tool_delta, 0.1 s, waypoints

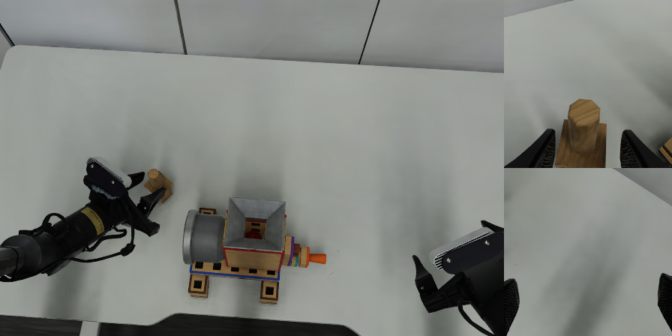R 279 676 177, -9 68 73, 88 -29 38, 98. L -188 849 336, 54 51 67, 79 -2 -62, 45. Camera 943, 0 92 40, 100 0 0

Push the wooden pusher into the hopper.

R500500500500501500499 L506496510501502501501
